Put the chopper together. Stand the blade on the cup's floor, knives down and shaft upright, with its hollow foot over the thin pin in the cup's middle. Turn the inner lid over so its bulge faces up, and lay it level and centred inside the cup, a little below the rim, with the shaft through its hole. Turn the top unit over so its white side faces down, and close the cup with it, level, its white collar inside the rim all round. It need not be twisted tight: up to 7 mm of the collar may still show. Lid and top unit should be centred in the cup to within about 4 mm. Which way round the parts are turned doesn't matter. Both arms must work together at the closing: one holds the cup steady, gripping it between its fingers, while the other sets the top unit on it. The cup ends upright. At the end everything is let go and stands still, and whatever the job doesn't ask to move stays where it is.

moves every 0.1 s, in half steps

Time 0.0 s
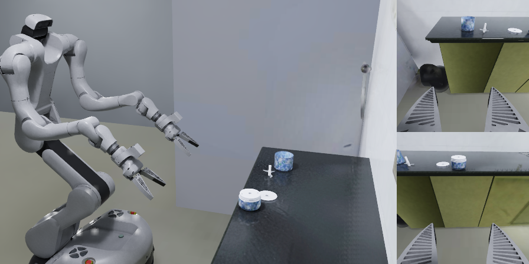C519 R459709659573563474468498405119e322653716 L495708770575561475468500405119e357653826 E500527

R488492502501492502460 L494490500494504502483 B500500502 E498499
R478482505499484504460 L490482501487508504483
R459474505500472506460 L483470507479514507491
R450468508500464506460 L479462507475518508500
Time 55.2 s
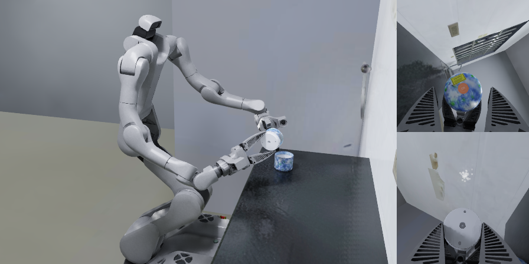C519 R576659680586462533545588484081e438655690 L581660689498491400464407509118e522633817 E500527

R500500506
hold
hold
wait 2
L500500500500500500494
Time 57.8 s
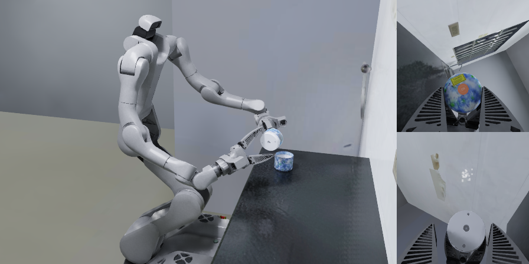C519 R574657678586461534546587485117e437655689 L581660689498491400464407509084e522633817 E500527

R473474462
R478482469
R483488478
R491496486
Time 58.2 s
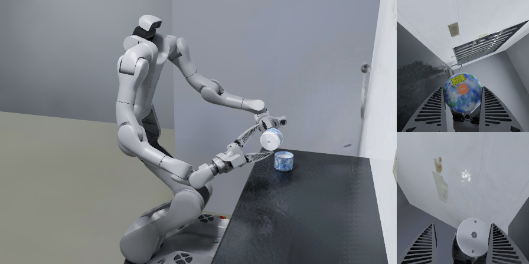C519 R571653673586461534546587484117e434655686 L581660689498491400464407509084e522633817 E500527

R496500495
R499502496
R499502496
hold
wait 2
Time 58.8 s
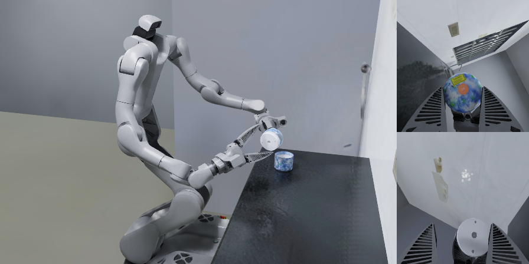C519 R570653673586461534546587484117e434655686 L581660689498491400464407509084e522633817 E500527

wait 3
L497502499504502494500e507494502
L497508497515510476500e523476505
L500514500528518455500e541454510
L512518511540524435500e555432514
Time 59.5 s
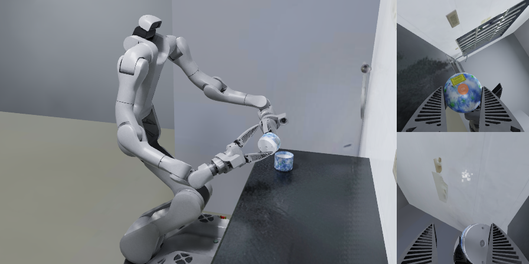C519 R570653673586461534546588484117e433655686 L579665688488508401446416500084e527627818 E500527

L528530535548530422500e560416523
L550536564552534414500e561402527
L571538591556534413500e554396531
L589532614555532417500e543398537
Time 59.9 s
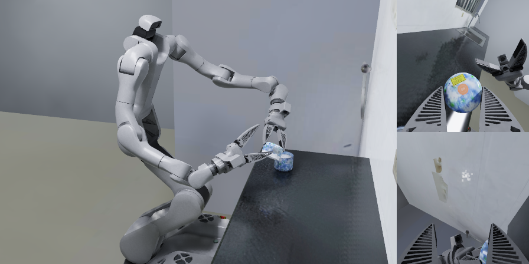C519 R570653673586461534546588484117e433655686 L586677701482554418408461494084e537610822 E500527

L595522625552530427500e531404536
L590510623544526442500e520418531
L575498602535520457500e513436527
L548492564521510472500e506460519
